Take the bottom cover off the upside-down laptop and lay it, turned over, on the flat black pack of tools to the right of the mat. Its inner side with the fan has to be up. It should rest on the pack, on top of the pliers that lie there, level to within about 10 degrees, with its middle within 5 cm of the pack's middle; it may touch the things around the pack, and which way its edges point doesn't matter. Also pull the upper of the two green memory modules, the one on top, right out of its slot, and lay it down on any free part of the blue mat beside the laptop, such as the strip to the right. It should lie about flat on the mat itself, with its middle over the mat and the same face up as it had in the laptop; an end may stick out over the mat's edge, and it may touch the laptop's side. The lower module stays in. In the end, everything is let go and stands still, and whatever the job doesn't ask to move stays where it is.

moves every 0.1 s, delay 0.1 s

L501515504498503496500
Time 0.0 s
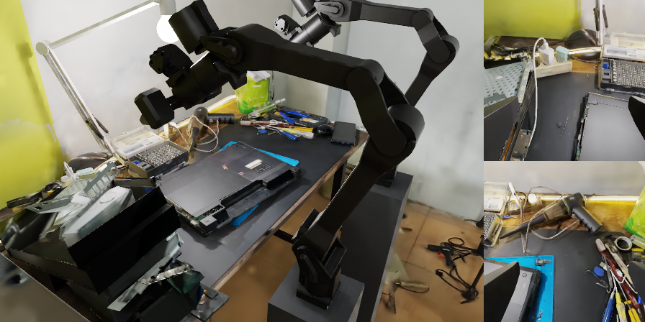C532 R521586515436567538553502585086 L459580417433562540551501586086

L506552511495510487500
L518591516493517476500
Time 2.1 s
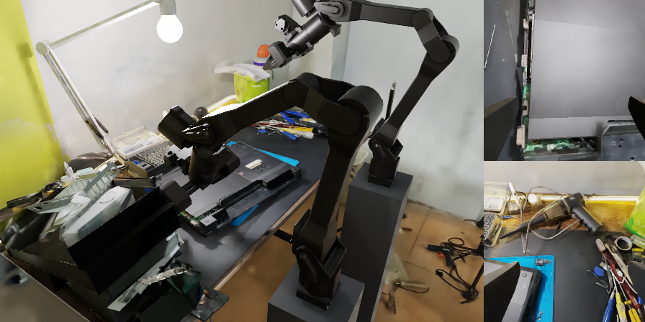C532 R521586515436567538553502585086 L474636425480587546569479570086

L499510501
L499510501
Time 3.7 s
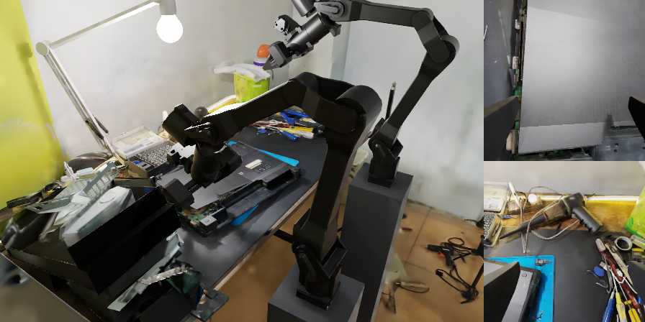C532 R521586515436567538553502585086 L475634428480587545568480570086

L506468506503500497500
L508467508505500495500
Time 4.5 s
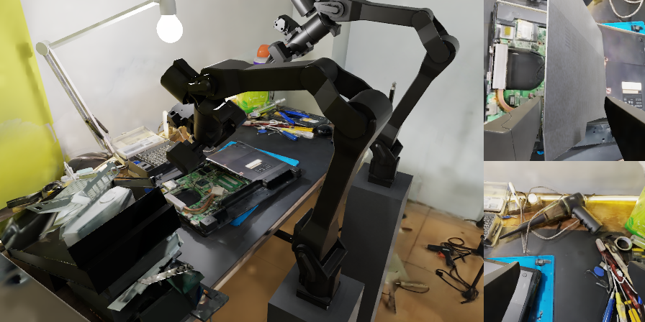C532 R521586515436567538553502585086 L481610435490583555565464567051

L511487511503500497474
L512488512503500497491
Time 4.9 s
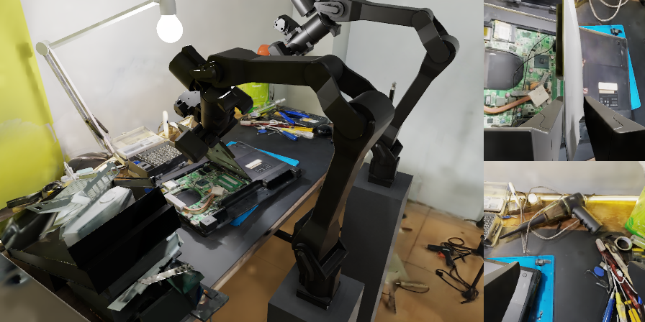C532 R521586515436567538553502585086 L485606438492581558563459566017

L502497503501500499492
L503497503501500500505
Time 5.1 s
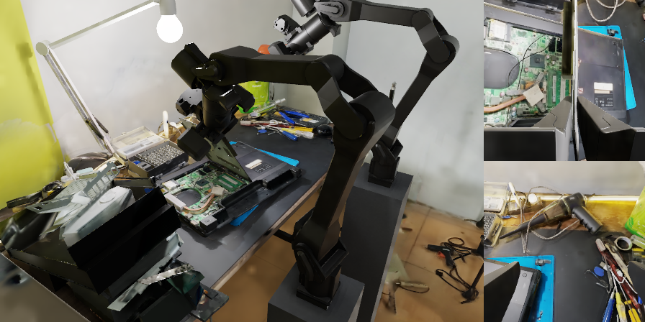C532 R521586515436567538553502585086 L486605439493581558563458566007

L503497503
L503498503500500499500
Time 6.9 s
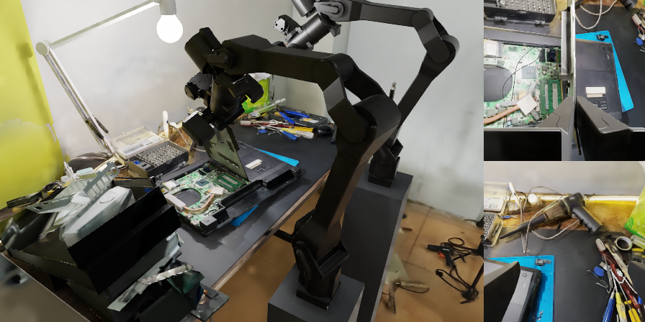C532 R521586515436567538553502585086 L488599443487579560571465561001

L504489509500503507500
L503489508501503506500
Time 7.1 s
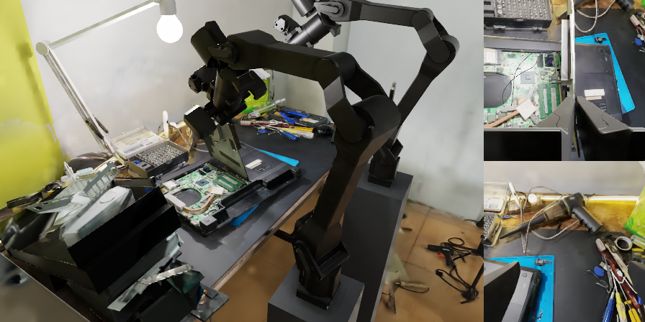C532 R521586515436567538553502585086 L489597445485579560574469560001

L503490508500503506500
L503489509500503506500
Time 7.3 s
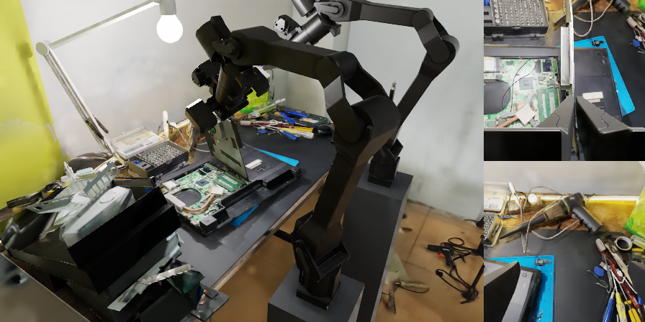C532 R521586515436567538553502585086 L490594447483578561577472558001

L503488510500503507500
L502488509500502507500
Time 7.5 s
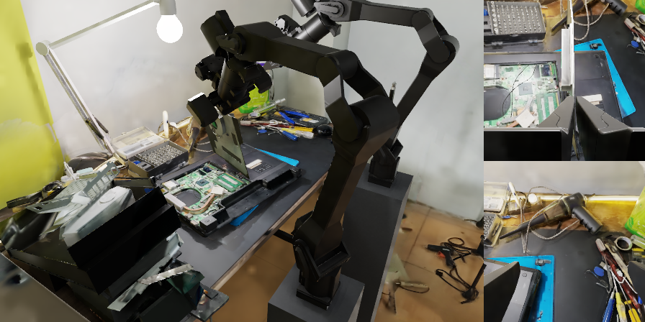C532 R521586515436567538553502585086 L491593448481577561579475556001

L502490508500502506500
L503497509500504510500
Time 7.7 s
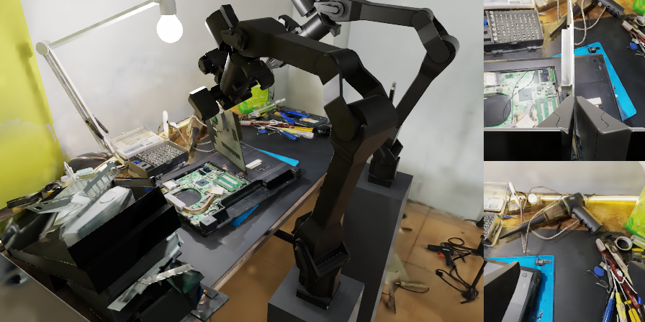C532 R521586515436567538553502585086 L491590450478576561581479555001

L502504509500506514500
L503507510500507516500
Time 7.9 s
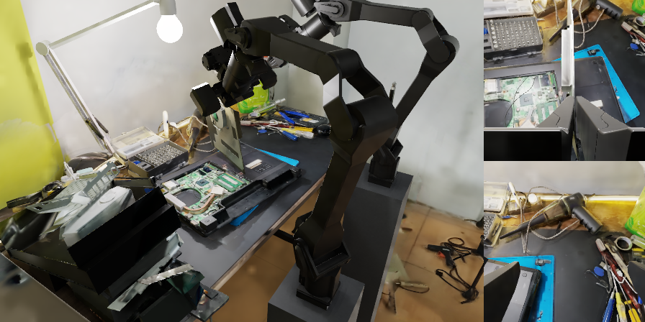C532 R521586515436567538553502585086 L492591452474574562585487551001

L503505510500507516500
L503506510500507515500
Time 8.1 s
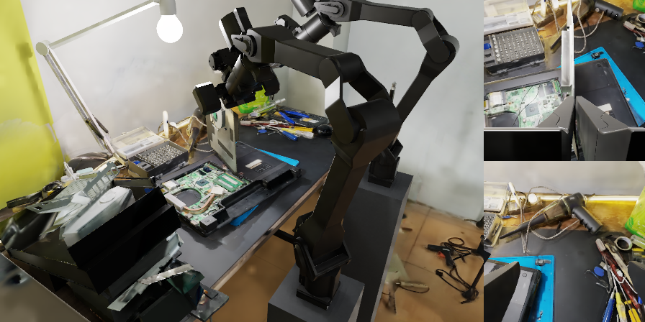C532 R521586515436567538553502585086 L492592454471572563588494548001

L503506509500507516500
L502506509500507516500
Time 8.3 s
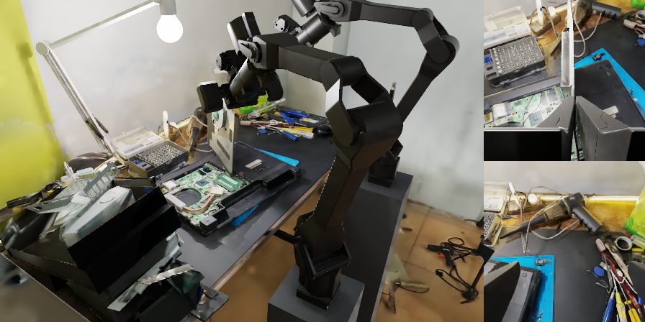C532 R521586515436567538553502585086 L493593456467568565590503543001

L503506509500507516500
L503508509500506515500
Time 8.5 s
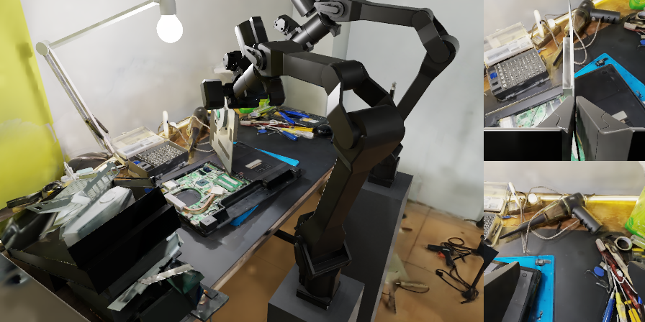C532 R521586515436567538553502585086 L494593459462562569592516537001

L503509508499506515500
L503511508498506515500
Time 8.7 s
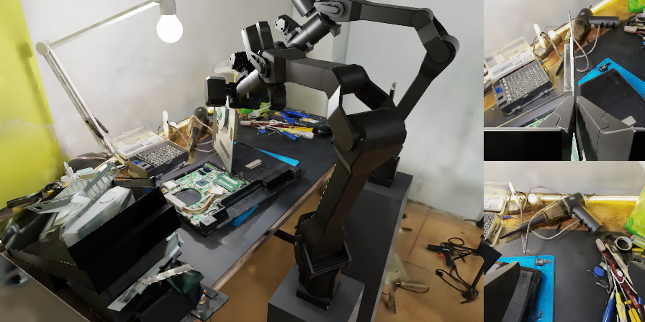C532 R521586515436567538553502585086 L495593460459558571591523534001

L503512508498507515500
L503513509498507515500
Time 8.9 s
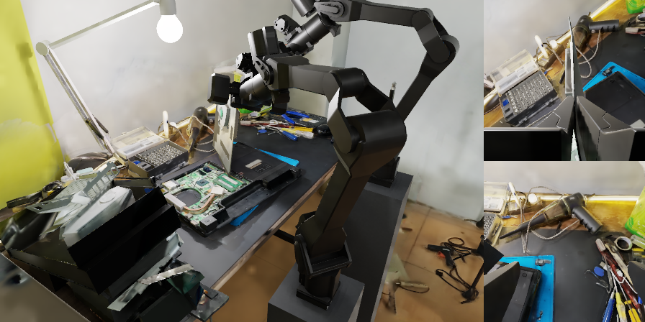C532 R521586515436567538553502585086 L496593463456551574589535529001

L503515508497507515499
L503516508497506515499
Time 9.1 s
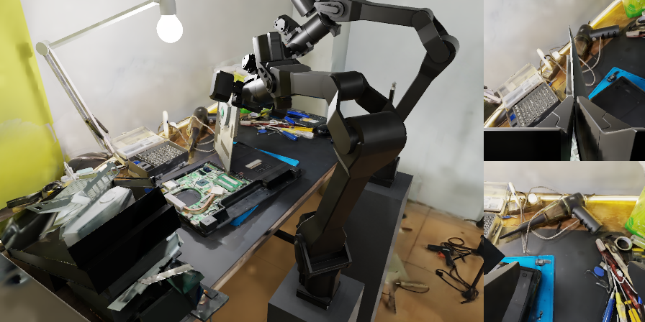C532 R521586515436567538553502585086 L496593464455546576587542526001

L503516508498506515499
R502497497499501499500 L503516508497506515499
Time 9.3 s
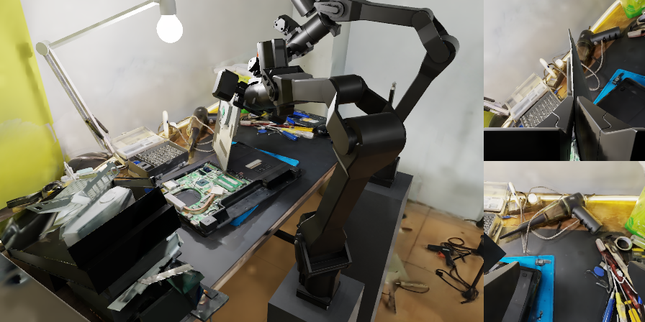C532 R521586515436567538553502585086 L497595466453541578583552522002

R505494494 L503515508497506515499
R506492492499501498500 L504504509500507516500
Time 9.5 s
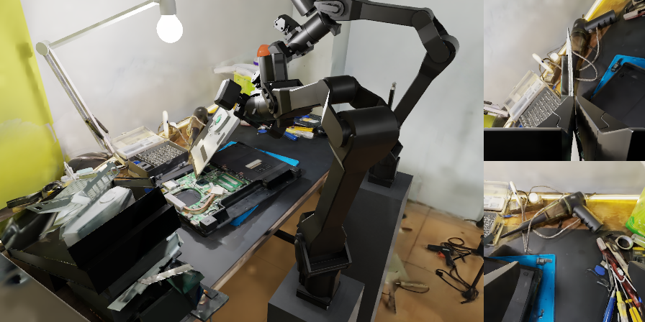C532 R521585514437568538553502585086 L498602468453540578577562514001

R506492493499502498500 L504505509500507516500
R505491493498502498500 L504506510500507516500
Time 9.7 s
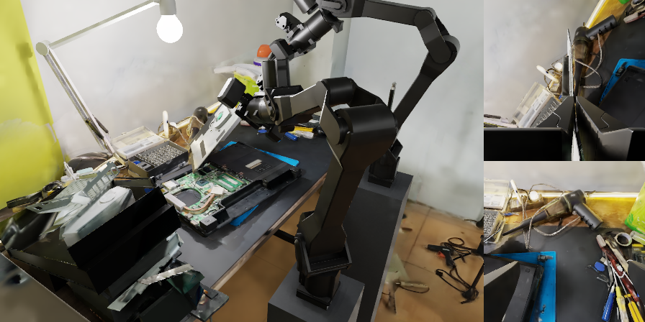C532 R523583512439569538554502584086 L499603469453535581570570510001

R505492493498502497500 L504506510500507516500
R506492492498502497500 L504506509500507516500
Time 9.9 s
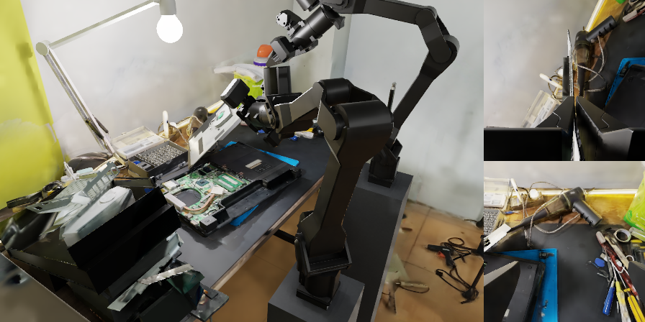C532 R523582511440570538555502583086 L499604471453531583564576508001

R506493492498503497500 L503506509500507515500
R505493492498503497500 L504506510500507515500
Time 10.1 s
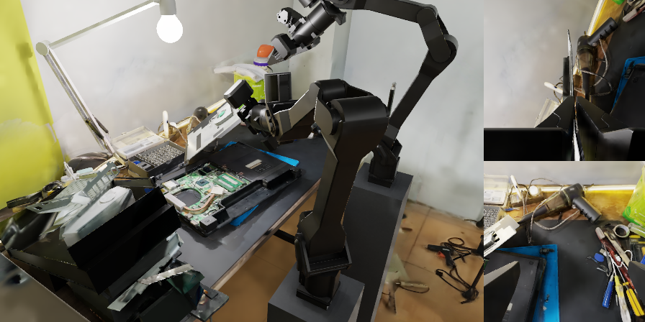C532 R525580509443573538557502582086 L500606473455525586554584504001

R505494492498503497500 L504505509500506515500
R503496495 L503503505500504510500
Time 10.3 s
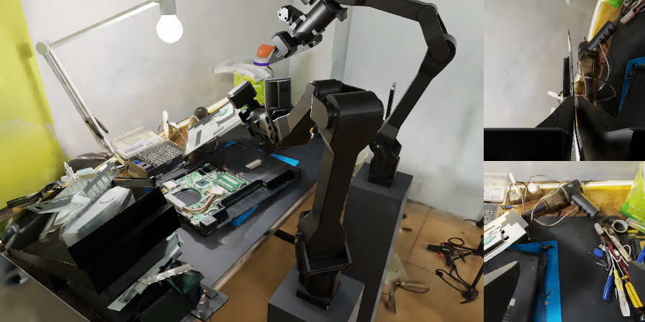C532 R526579508445574538559502581086 L501607475457520588546589502001

R503496495499501498500 L502503505500504509500
R503496494499502498500 L503504506500505510500
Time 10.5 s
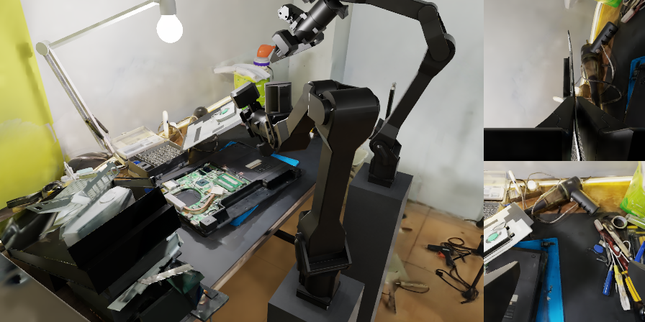C532 R526579507446575538559502581086 L501608476458518589542591501001

R504495494499502498500 L503504506500504510500
R503497494498502498500 L502502505500504509500
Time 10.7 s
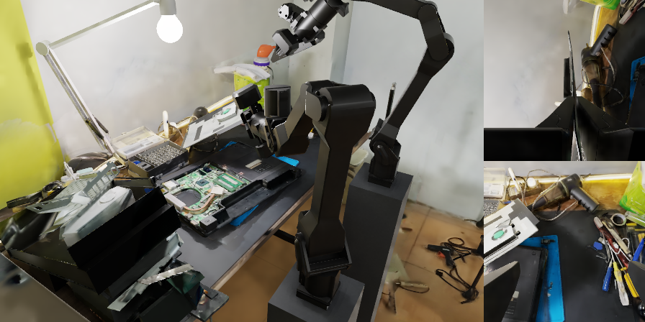C532 R527578506447576538560502580086 L502608477460516590535593499001

R503498494498502497500 L502503506500504508500
R502498495499502497500 L502503505501504508500
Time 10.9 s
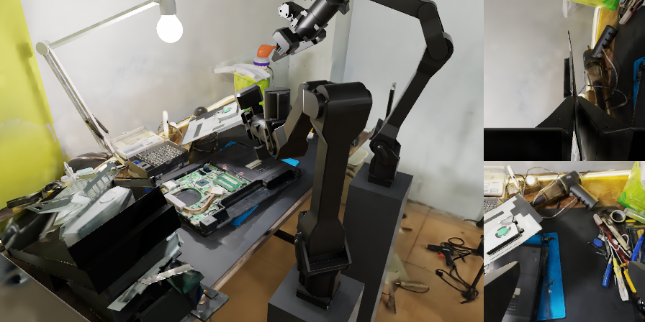C532 R527577505449577538561502579086 L502609478462514591531595498001

R502498496499502498500 L502503504500503508500
R501498496499502498500 L502502504500503507500
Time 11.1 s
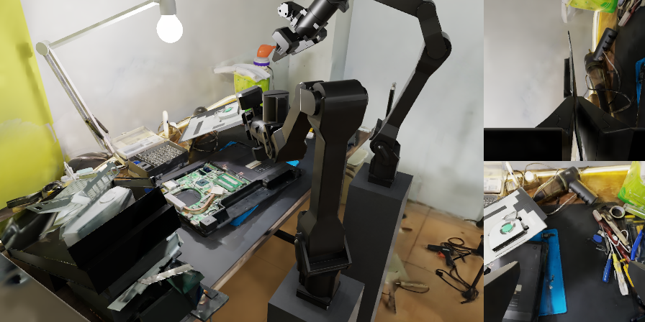C532 R528577503452579538563501578086 L503610479464511593524597498001

R501499495498502498500 L501502504500502506500
R501500495498502498500 L502502503500503506500
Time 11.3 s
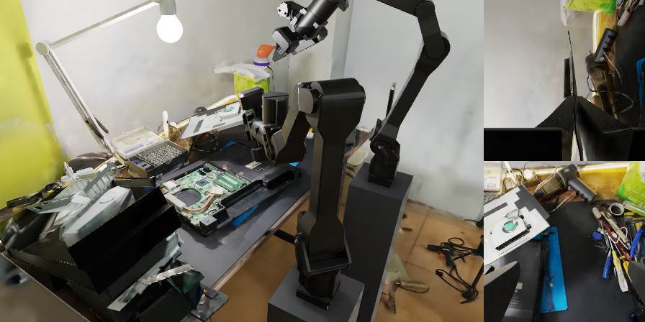C532 R528577503453580537563501577086 L503610480465510593521598497001

R501500496498502498500 L501502503500503506500
R501500496499502497500 L502502503500503506500
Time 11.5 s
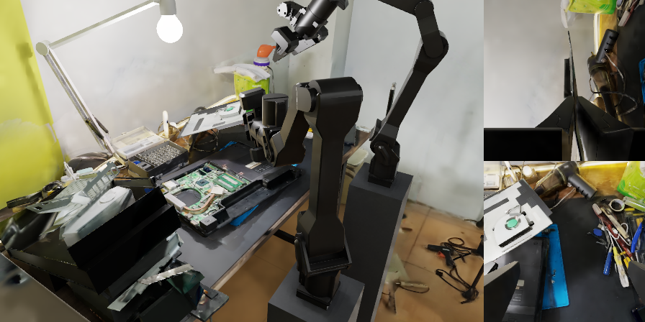C532 R528577502455581537565501576086 L503611481467508594516599497001

R500500497 L501502503500502505500
R500501498499502498500 L501501503500502505500
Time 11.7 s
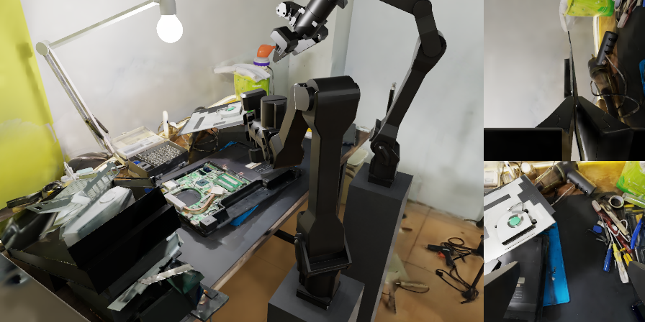C532 R528577501457582537565500576086 L504611481468507595512599497001

R499501497498502498500 L501501503500502505500
R499501496498502498500 L501501503501502506500
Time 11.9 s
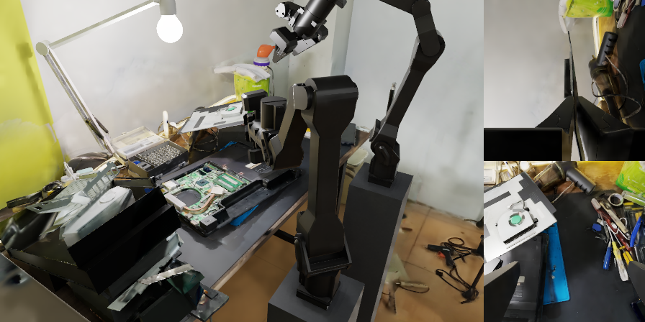C532 R528577500459583536567501574086 L504612482469507595509599496001

R500502497499502498500 L502502504501502506500
R500502497499502498500 L502502504500503506500
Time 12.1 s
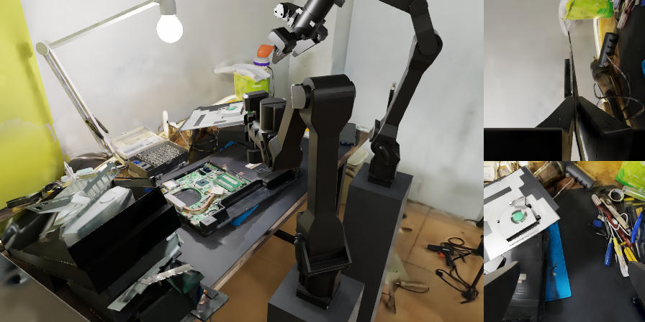C532 R528577500460584536568500574086 L504612483471504595505600497001

R499502497 L501501503500502504500
L500500501
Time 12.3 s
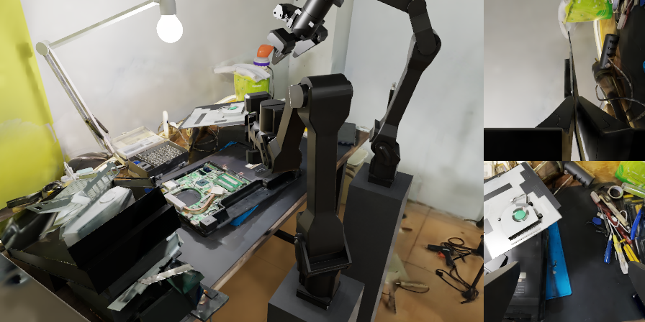C532 R528578499461585536568500573086 L505613483472504596503600496001

hold
hold
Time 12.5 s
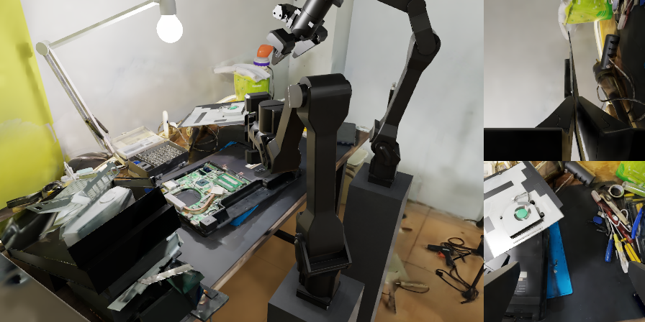C532 R528578499462585536568500573086 L505613483473504596502600497001

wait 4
R496502500499499498500
R485509501498494494500
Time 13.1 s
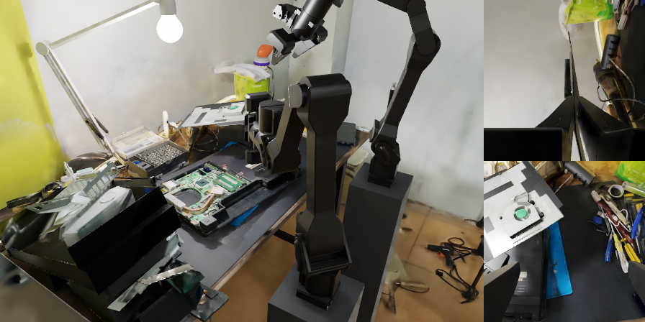C532 R527578499462585536568500573086 L505613483473504596502600497001

R471518500496487490500
R461528500494481486500
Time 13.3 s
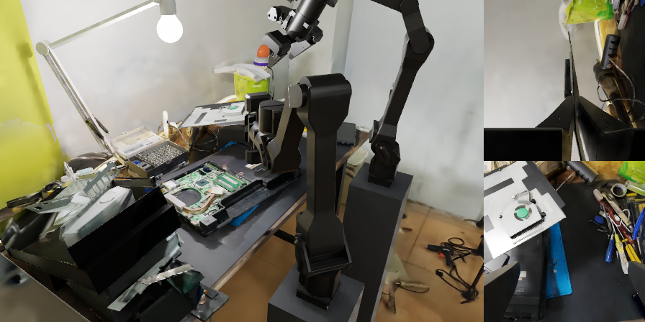C532 R524580499465588533565498576086 L505613483473504596502600497001

R455536500492478485500
R454543499491476486500
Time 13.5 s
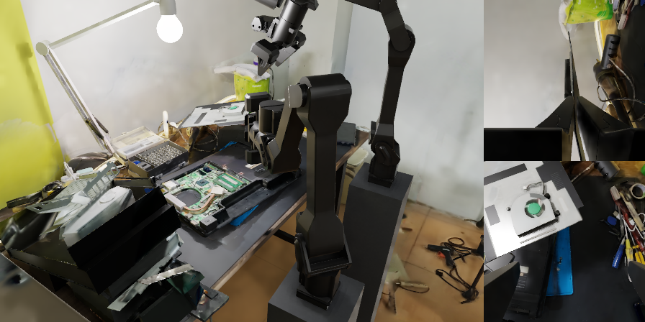C532 R515587499470592524553496584086 L505613483473504596502600497001

R457546499490477487500
R463544499490480489500
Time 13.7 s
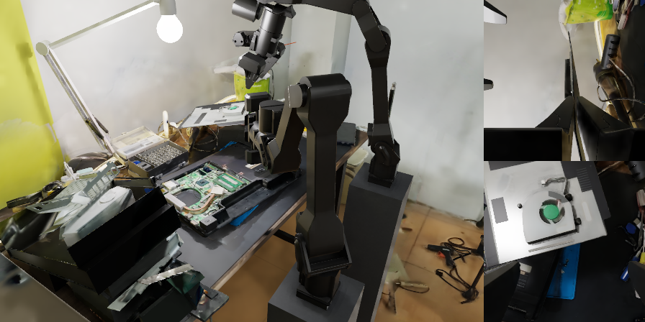C532 R504599499478597510534498594086 L505613483473504596502600497001

R473536499492484493500
R484523499495490496500
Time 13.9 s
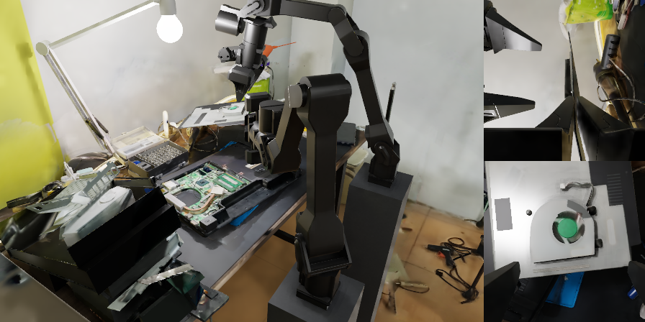C532 R499605499482598503526502596086 L505613483473504596502600497001

R494509499498495498500
R498501500
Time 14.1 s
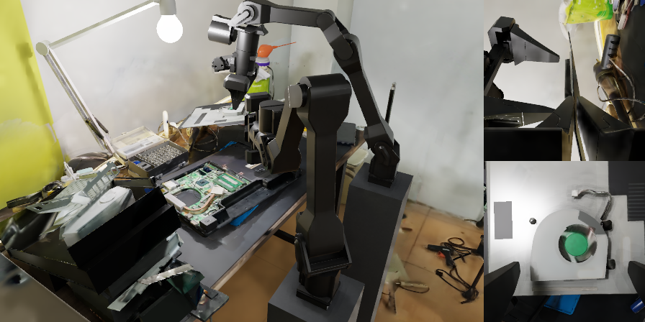C532 R497609499485599499520504598086 L505613483473504596502600497001

hold
hold
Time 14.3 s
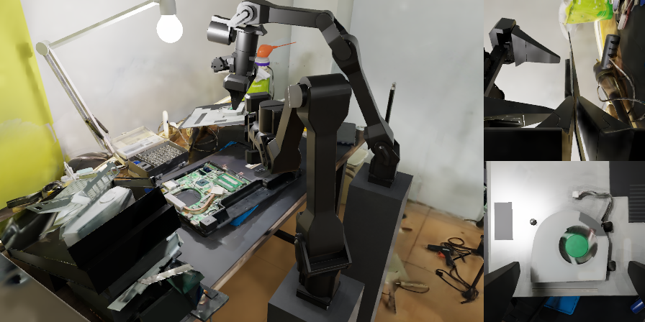C532 R497609499485599499520504598086 L505613483473504596502600497001

hold
R499502500
R498503500
R498504500
R498504500
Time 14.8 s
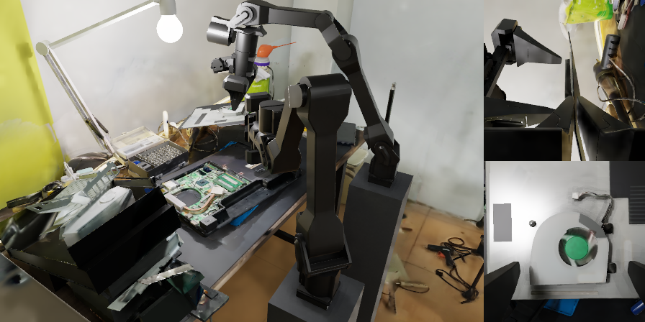C532 R496610499485599499520504598086 L505613483473504596502600497001

R498504499501500500500
R498505499501500499494
